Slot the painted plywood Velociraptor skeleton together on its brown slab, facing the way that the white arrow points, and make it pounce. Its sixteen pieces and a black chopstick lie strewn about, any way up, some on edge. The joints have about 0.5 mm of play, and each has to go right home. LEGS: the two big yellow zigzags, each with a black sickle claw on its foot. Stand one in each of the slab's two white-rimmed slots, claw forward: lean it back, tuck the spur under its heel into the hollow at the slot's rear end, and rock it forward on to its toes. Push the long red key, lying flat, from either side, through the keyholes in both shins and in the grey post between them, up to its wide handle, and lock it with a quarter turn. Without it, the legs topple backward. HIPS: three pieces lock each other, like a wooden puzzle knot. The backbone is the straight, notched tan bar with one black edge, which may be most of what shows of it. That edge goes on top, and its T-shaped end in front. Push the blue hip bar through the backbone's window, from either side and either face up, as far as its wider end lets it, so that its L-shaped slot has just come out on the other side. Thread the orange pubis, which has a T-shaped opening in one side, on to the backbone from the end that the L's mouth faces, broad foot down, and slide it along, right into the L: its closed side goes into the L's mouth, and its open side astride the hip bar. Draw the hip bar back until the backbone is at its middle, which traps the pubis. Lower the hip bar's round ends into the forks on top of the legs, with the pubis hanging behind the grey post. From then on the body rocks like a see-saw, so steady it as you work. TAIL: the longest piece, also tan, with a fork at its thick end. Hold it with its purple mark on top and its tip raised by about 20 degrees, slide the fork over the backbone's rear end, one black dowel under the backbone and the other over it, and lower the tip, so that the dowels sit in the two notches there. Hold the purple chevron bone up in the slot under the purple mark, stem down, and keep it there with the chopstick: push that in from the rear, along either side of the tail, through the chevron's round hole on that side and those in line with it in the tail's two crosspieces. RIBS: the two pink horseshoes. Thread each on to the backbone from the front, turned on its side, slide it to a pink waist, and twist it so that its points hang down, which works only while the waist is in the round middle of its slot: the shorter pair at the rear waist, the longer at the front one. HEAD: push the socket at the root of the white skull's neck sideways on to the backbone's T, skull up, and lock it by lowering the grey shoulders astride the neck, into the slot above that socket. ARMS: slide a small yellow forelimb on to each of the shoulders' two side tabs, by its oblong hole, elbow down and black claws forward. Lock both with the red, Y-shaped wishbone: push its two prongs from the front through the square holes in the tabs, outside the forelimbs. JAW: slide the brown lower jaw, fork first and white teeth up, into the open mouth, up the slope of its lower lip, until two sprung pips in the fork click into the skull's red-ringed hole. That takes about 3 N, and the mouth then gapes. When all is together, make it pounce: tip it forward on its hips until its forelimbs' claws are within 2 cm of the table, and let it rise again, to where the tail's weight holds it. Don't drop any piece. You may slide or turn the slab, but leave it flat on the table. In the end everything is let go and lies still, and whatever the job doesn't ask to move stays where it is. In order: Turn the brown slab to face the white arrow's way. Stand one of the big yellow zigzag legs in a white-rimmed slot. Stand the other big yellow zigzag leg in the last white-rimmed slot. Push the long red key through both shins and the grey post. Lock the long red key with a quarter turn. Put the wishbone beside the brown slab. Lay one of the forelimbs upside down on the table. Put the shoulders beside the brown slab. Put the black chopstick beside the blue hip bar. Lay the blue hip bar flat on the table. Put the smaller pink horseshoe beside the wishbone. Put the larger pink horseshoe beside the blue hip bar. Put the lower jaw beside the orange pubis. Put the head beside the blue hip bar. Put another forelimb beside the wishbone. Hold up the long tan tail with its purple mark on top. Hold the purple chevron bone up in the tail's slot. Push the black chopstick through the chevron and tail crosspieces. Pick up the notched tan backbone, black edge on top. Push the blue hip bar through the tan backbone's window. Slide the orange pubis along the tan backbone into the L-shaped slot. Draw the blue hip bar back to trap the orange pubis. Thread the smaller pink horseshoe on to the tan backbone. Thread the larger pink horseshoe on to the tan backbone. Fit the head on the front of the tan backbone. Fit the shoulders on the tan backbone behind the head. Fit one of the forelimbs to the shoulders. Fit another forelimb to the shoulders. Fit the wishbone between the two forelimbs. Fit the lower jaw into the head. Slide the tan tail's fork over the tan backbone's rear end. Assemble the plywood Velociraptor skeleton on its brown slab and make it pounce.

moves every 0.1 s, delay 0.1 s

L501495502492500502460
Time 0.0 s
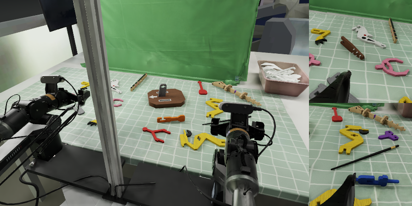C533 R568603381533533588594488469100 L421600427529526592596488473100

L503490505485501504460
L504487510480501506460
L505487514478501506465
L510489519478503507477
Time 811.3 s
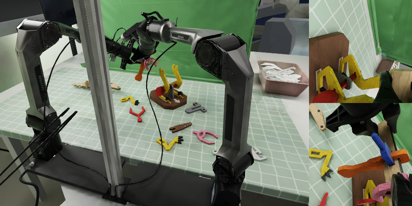C533 R491571453490565576575455548011 L484586480572552546535415541024

R503495502490506520490
R502496501491505520490
R503496501491505520490
R503497501491505520490
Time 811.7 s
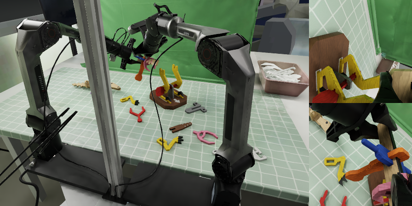C533 R493571454480569570586479545011 L484586480572552546535416541024

R503496501491505520490
R502497501491504519490
R502497501491504519490
R502497501491504519490
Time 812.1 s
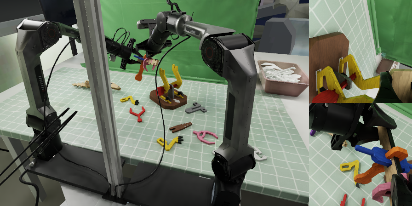C533 R494571454469570564591503540011 L484586480572552546535415541024

R501497500491504520490
R501498500491504520490
R500499499491504520490
R500499499491503519490
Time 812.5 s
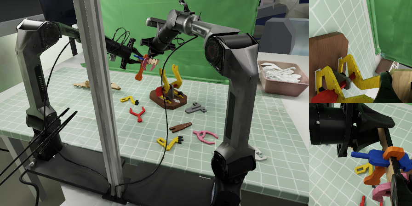C533 R496571455458568560590527533011 L484585480572552546534415541024

R500499499491503519490
R498499499494501513490
R497499498497500507490
R496499498
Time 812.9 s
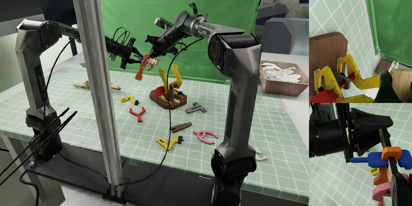C533 R497572455448564557585547524011 L484585480572551546534415541024

R497499498
R497499498
R497499498
R497499498
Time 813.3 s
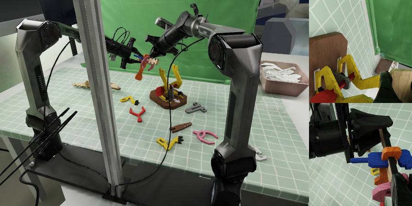C533 R497572455448564557585548524011 L484585480572551546534415541024

R497499499
R497499499
R497499498
R498499499
R498499499
R498499499
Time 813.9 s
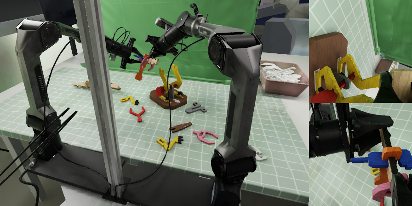C533 R497572455448564556585547525011 L484585480572551546534415540024

R498499499
R498499499
hold
R498499500
hold
R500499500
R503499500
R503499500
R502499500
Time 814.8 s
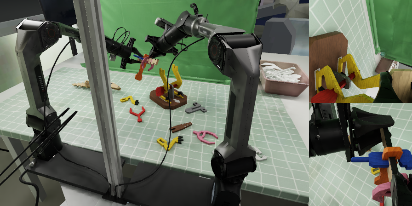C533 R497572455448564556585547525011 L484585480573551546534415540024

R502499501
R502499501
R503499501
R502500501
R502500501
R502500501
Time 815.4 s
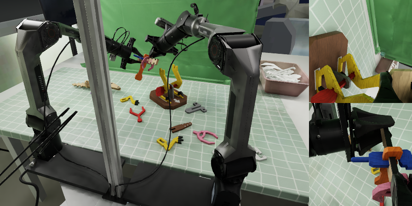C533 R497571455447564556584547526011 L484585480573551546534415541024

R502500501
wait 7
R501500502
hold
hold
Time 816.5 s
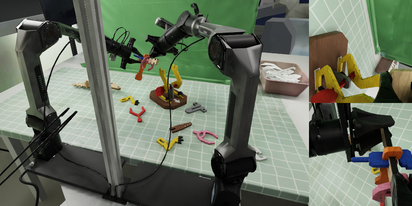C533 R497571455447564555584548525011 L484585480573551546534415541024

hold
hold
R500499501500500500514
R500499501500500500511
R500499501500500500508
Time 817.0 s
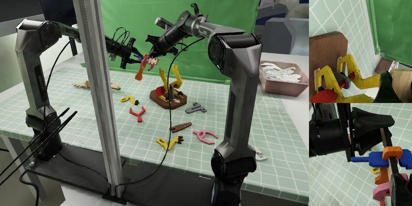C533 R497572455447564555584548525017 L484585480572551546534415541024

hold
R501498501
hold
R504494495
R508489489
R513484485
R516481482
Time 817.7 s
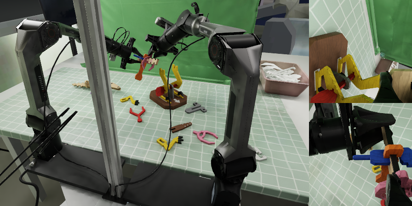C533 R497570454447564555584548526021 L484585480572551546534415541024

R513487487
R508494492
R505499496
R504500497
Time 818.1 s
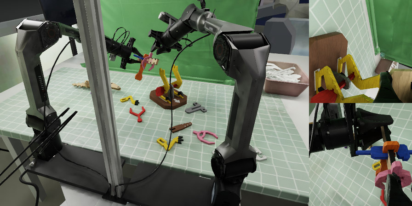C533 R500566451446564555584548526021 L484585480572551546534415541024

R504500497
R504500497
R504499498
R503499498
hold
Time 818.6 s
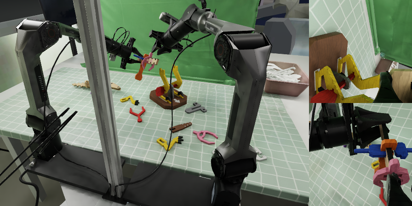C533 R501566450447564555584548526021 L484585480572551546534415541024

hold
hold
hold
R506494488500498498540 L513499501500505497490
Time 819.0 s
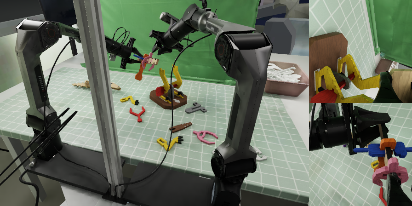C533 R501566450447564555584548525021 L484585480572551546534415541024

R513488476501496495540 L526498503500510494490
R511489479501496495540 L524498502500509495490
R512493474502493492536 L523498501500509495490
R514499469503490489523 L521496500501508495490
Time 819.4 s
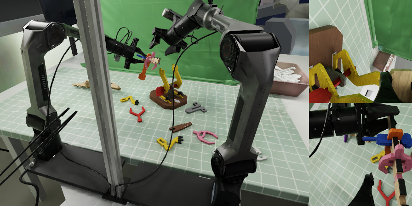C533 R504562444447565554585545528074 L489585481577548541533414539024

R515501466503489488509 L521496501501508495490
R518505466503489486500 L522496501501508494490
R521511466502488484500 L521495501501509494490
R519514473501490486500 L518495500501507495490
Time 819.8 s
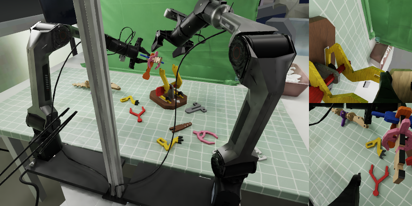C533 R509562433449570550586535539090 L496585482583544535531412537024

R520522480499491485500 L515493499499505493490
R522530486498492485500 L514491498497504492490
R524534488498493485500 L513490499496503491490
R524537490497493485500 L511489499495502491490
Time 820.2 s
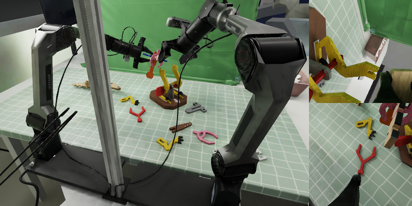C533 R515569426456578544586522546090 L500583482587539530527411537024

R524537491497493485500 L509489498494500491490
R525538492497493485500 L507488498494500490490
R518527495498495489500 L505491498495500493490
R518526495498494489500 L504495498497500496490
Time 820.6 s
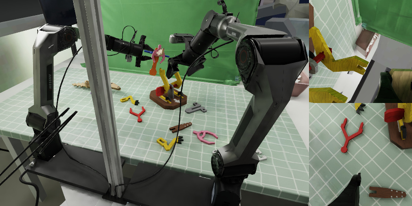C533 R523581422465586537585512552090 L502580482590532529518411542024

R520529495498494489500 L502498499
R524536493496493487500 L502499499
R518527496497495490500 L502499499
R518527494497494490500
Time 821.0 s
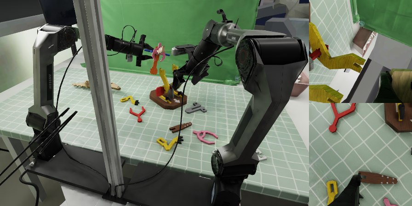C533 R529590418472591531582505557090 L503579482590531529517412544024

R520532492496493490500
R524538489494491488500
R518528493496493491500
R518528491495492491500
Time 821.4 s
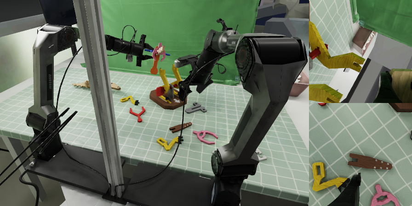C533 R535598414480595525578500563090 L503579482591531529516412544024

R519530488494491491500
R522535484493490489500
R523537481492489489500
R523535480492488490500
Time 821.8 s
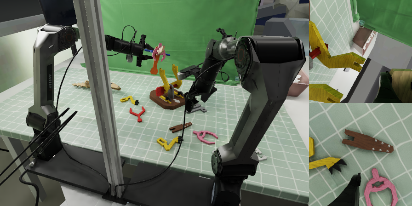C533 R540607409486598517572498569090 L503579481591531528516412544024

R521531481492489491500
R515523487494492493500
R512519489495493494500
R511517489495493495500
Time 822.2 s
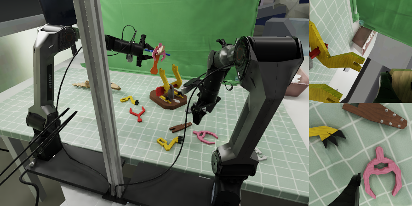C533 R546615403493599509565498576090 L503579482591531528516412544024

R511517489495493496500
R509515490495494496500
R508513493496495497500
R507512494497496497500
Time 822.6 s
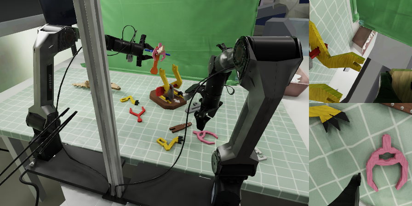C533 R548618399496600504560499580090 L503579482591531528516412544024

R506511494497496497500
R506511494497496497500
R506510494497496498500
R505509496497496498500
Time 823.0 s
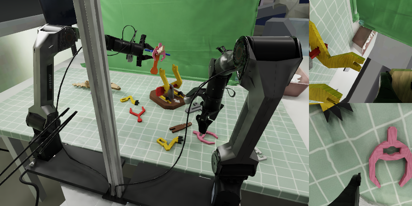C533 R550620397498600502557499582090 L503579482591531528516412544024

R504508498497497498500
R503506499498498499500
R502506500
R502505500
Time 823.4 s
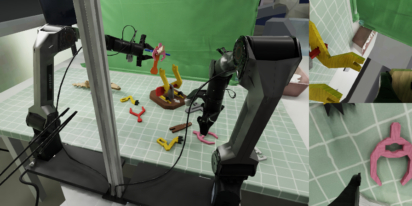C533 R551621396499600501556500583090 L503579482591531528516412544024

R502505500
R501504500
R501503500
hold
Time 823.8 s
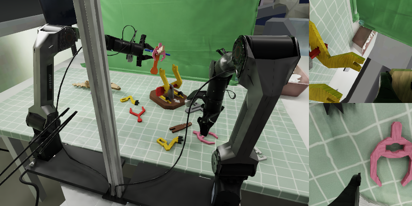C533 R551622396499600500555501583090 L503579482591531528516412544024

hold
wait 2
R500510500
R500518500
R500517500
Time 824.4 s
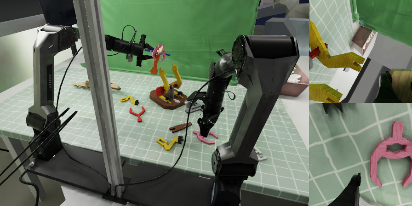C533 R551624396499600500555501583090 L503579482591531528516412544024

R500515502
R501514502
R501514502
R501512501
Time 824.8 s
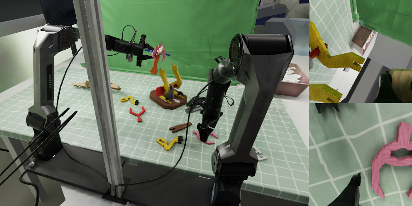C533 R551629396499600499555501584090 L503579482591531528516412544024

R500508501
R499507501
R499507501
R499508501
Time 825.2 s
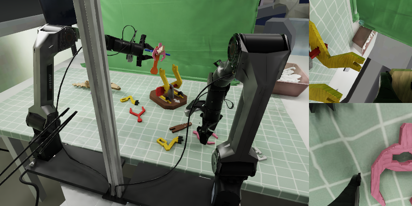C533 R552633396500600500555501584090 L503579482591531528516412544024

R499509500
R499506500
R499503500
hold
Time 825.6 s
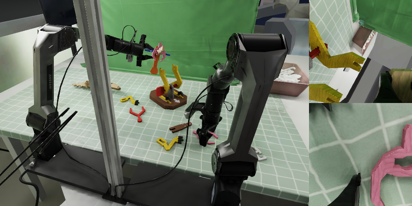C533 R552635396500600500555500584090 L503579482591531528516412544024

hold
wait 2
R499501500500500499460
R499501500500500499460
R499501500500500500460
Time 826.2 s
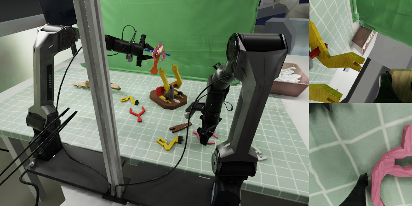C533 R552635396500600500555500584071 L503579482591531528516412544024

R500501500500500500460
R500501500500500500460
R499501500500500500460
hold
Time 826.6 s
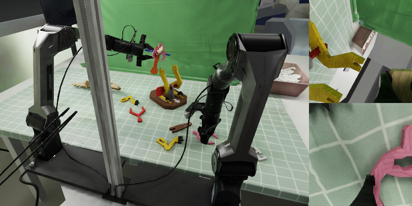C533 R552635396500600500555500584065 L503579481591531528516412544024

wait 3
R499488499 L503492499500499498490
R499474498 L505484499499498497490
R494462504505497500490 L507478498499497496490
R490454513511495499490 L506475499499496496490
R489460515512495499490 L504477499500496497490
R489461521514493497490 L501483501501496498490
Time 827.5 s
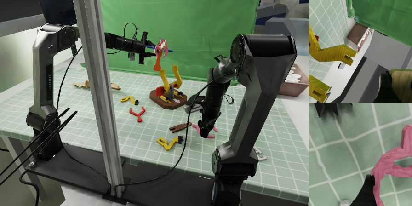C533 R550626398499600506552495585065 L506575480592528529512412547024

R490461525515492496490 L499490502502497499490
R492465525514493496490 L497494502
R491463526515493497490 L497495502
R489461526516493497490 L497495502
